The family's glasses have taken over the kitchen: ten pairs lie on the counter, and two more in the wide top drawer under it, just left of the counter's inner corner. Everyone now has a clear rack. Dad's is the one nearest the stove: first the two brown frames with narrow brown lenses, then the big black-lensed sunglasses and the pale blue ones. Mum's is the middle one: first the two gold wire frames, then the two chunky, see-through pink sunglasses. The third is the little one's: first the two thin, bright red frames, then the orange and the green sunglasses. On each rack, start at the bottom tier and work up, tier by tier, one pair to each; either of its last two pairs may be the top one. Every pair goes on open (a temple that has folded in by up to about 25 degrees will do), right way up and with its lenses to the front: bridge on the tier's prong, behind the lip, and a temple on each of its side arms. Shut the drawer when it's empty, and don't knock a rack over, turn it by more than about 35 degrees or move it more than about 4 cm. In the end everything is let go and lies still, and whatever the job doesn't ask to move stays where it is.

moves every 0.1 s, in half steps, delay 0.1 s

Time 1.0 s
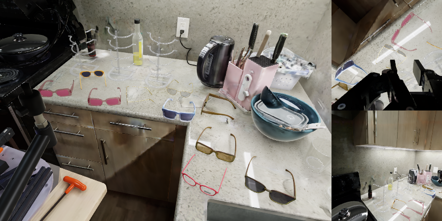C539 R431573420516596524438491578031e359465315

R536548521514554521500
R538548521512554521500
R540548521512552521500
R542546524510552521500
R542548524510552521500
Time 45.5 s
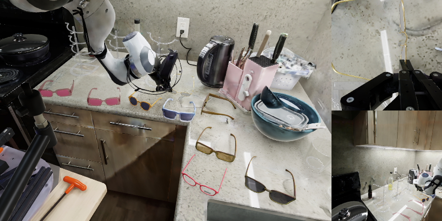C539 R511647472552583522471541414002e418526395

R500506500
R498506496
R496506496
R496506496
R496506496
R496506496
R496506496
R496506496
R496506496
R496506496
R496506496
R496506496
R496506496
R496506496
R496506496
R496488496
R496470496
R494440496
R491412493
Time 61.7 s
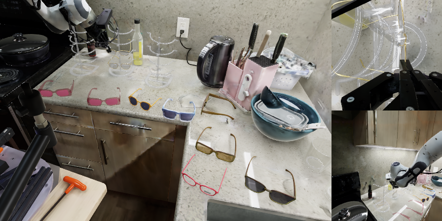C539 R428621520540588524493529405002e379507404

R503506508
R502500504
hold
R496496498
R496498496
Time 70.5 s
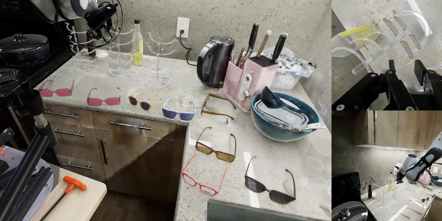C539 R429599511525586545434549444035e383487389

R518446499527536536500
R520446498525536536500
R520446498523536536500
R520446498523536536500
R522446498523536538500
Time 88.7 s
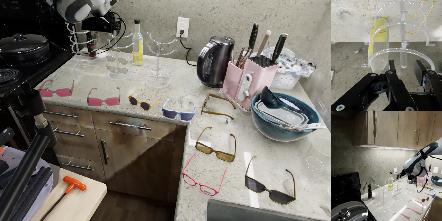C539 R438590514517574565403502522034e395487384

R504452426499514512500
R520472423500524520500
R530490426502532528500
R542508431503538532500
R551518438505542537500
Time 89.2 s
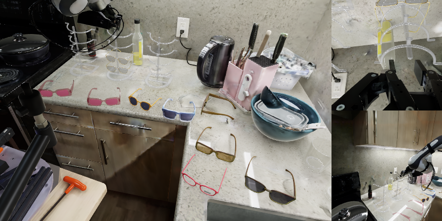C539 R441584503517576563406494532034e395480376

R555524442507544537500
R555524446507544537500
R556526450507544537500
R556526454507546539500
R556528456509546539500
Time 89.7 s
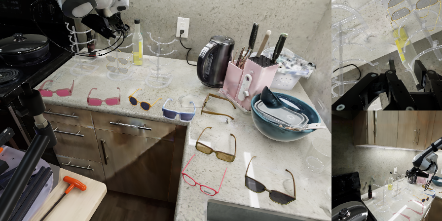C539 R452587492517577561420475555034e399479371

R558530459509546537500
R558532459509546537500
R560534459509548537500
R559532461509548537500
R561530463509548537500
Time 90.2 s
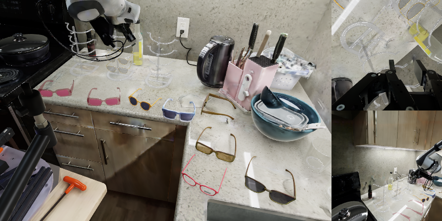C539 R463592482517579559445458572034e404480368

R563530465509548537500
R567530465511548537500
R571530466511548537500
R571532466509550537500
R573532466509550535500
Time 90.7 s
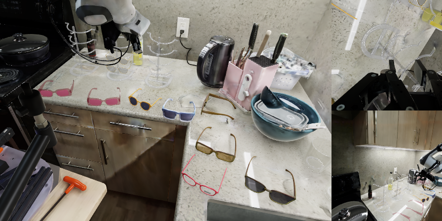C539 R473596473516580557476447581034e407481366

R571532468509550535500
R569534467509550535500
R569534467509550535500
R571534468509550533500
R571536468509550533500
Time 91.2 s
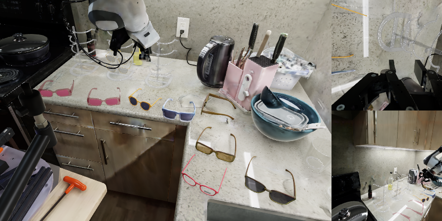C539 R485600464516582555511443581034e410483365

R571536468509550533500
R571536468509550533500
R573536468509552533500
R573536470509552533500
R571538470510552531500
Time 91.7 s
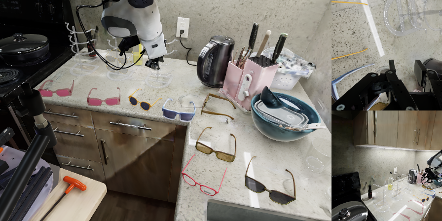C539 R496605455516583553544446571034e414485365

R571538472510552531500
R571540472510552531500
R573540470510552531500
R573540470510552531500
R575540470510552531500
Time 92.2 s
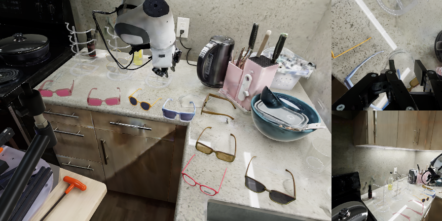C539 R507609447516584552572455552034e418489365

R575540470510552529500
R575540470508552529500
R575540470508552529500
R575540470508552529500
R575540470508552529500
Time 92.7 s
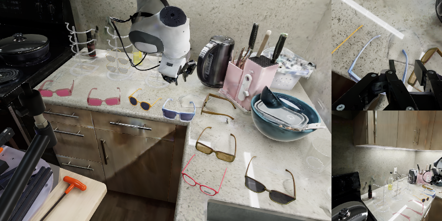C539 R519613438516585550591468526034e422493366

R575542470508552529500
R575544468508552527500
R575544468508552527500
R575548472508550527500
R570548478508546525500
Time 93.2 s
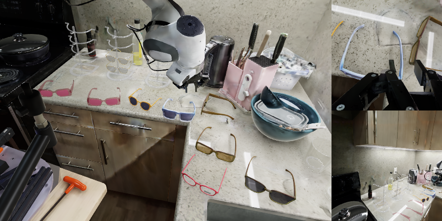C539 R530618429516586548599485495034e427499367

R557540489507534517500
R548544502505526512500
R539546511505520508500
R535546513505518508500
R531544513504514506500
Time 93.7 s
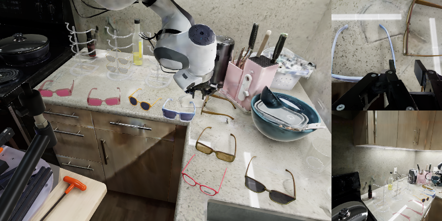C539 R537623426516587547597494478034e431506368

R529540512504512504500
R525536514504508502500
R523534514504508502500
R521534516504506502500
R519534516504506502500
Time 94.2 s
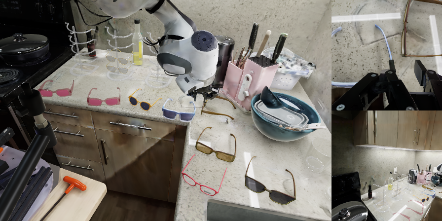C539 R539627427516587546597496474034e433511369

R517530513502506502500
R515526511502506500500
R513520509
R511518509
R511516509
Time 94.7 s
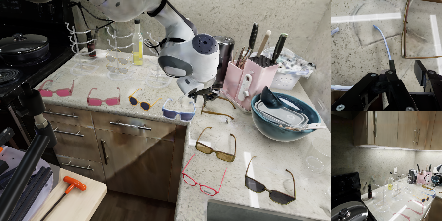C539 R540629428516587546596497474034e434513369

R511516507
R509516507
R510512505
R508508503
R506502500
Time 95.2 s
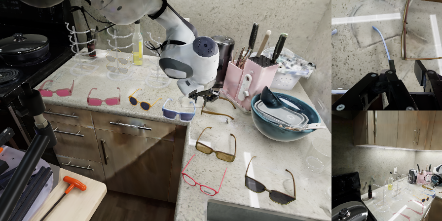C539 R541631429516587547596497472034e434515370

R504498498
R502496498
R500496498
hold
hold
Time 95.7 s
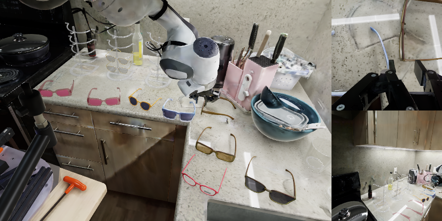C539 R542631429517587547596497472034e435516370

hold
R496498498
R496498498
R496498498
R496500498
R496500498
R496500498
R496498498
R496498500
R496496500
R496496500
R509514519
R519530534
R527538540
R531552541
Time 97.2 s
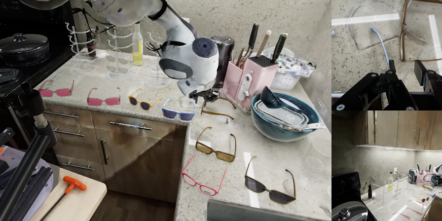C539 R542632431517587547596497471034e435517371

R529558534
R528558528
R528552524
R527540518
R525532516
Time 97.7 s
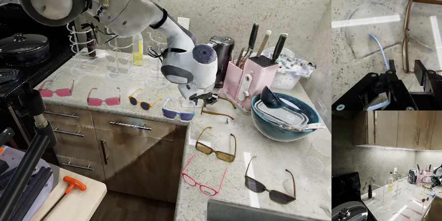C539 R543639436517586547596497471034e436525373

R521530514
R519530514
R517532515
R517534515
R515528511
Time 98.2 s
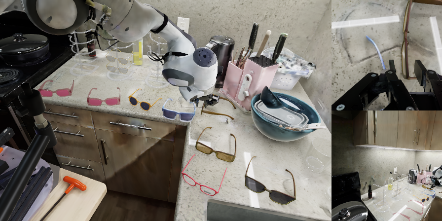C539 R545642437517586548595497470034e437529374

R515524509
R514518505
R512516503
R512514503498498502466
R510514503498498502466
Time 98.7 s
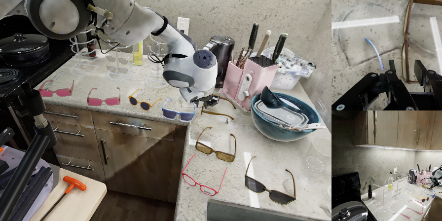C539 R545643438518586547595497470032e437532374

R510512503498498502470
R508506503500498500480
R508500503502498500490
R504496502
R502496500502500500495
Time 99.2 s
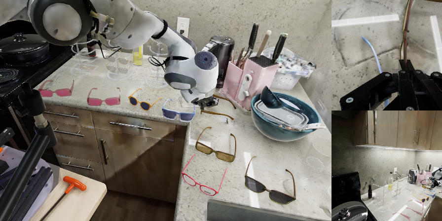C539 R546645439517587547596497471005e437535374

hold
hold
R498498502
R496498502
R496498502
R496498502
R496498502
R498498502
R498498502
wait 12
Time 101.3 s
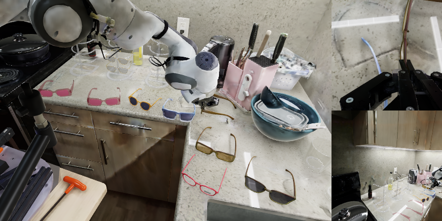C539 R547645439517586547596497471005e438536374

hold
hold
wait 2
R500480500
R500460500
R494432498
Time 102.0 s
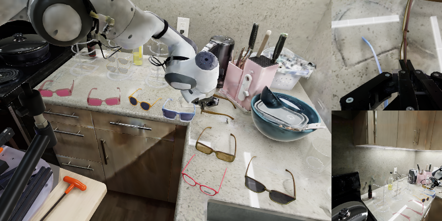C539 R547645439517587547596497471005e437534373

R488410497498498500495
R462400493496494502495
R441400489494490502495
R413420485490484503495
R397438480488482503495
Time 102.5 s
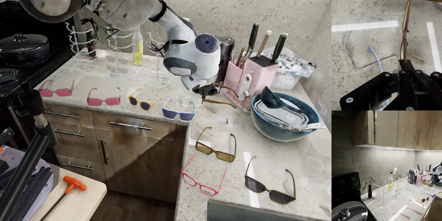C539 R543628440517586548596495474005e434519373

R392454475488480503495
R390464473488480503495
R392468471486478501495
R396470471488478499495
R422476476488484497495
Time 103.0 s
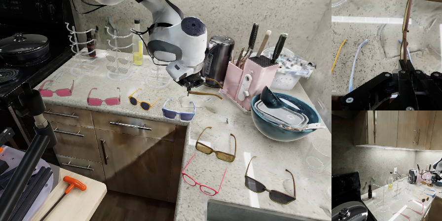C539 R526621438510588546599496486005e426504372

R424474478490484497495
R421472480490482497495
R413470481490480497495
R433472483490484497495
R431470482490484497495
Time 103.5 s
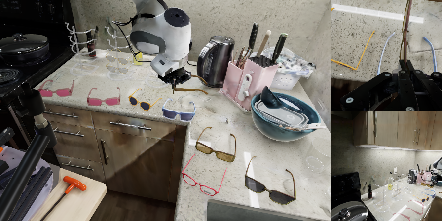C539 R510618436505590544600495497005e419493370

R429468484492482497495
R421468482492480497495
R439472485492484497495
R437470485492484497495
R433468485492484497495
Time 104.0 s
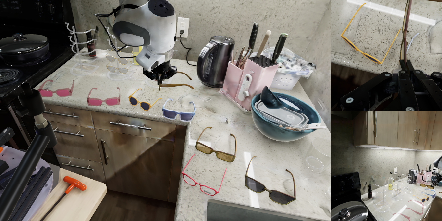C539 R495614435500591541600496509005e411484367

R423468486492480497495
R441472487494484498495
R439470489494482498495
R437472491494480498495
R426472492494478498495
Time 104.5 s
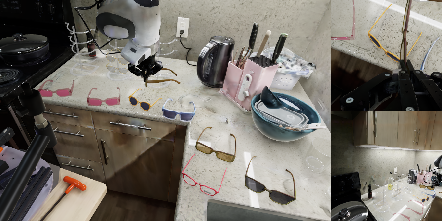C539 R481610434496592539598496521005e404478364

R444476493494484498496
R440478499494480500495
R436482503494476500495
R427484506494472500495
R417488509496468502495
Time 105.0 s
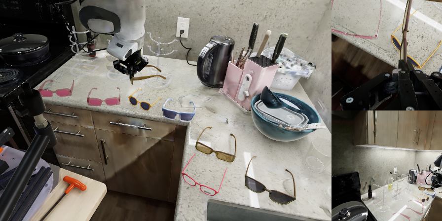C539 R466608434491593535594496534005e397473361

R415488513496466504495
R415488513496464504495
R414490515498464506496
R414490515498464506495
R416490515498464506495
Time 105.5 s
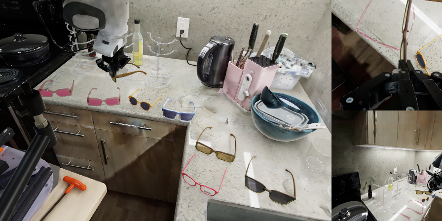C539 R448608436483593531584498554005e391471359

R418492519498464506495
R418494521500462506495
R420494524500464506495
R425502532502466506496
R428508542502466506495
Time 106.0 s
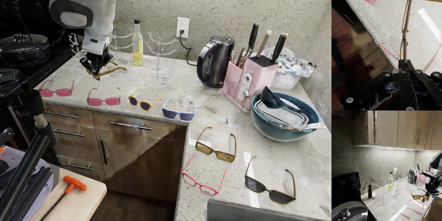C539 R430609439474593526569500572005e388469359

R434514549501468508496
R439522561501470508496
R444532570503472510495
R449540580503472510495
R470534572503480510496
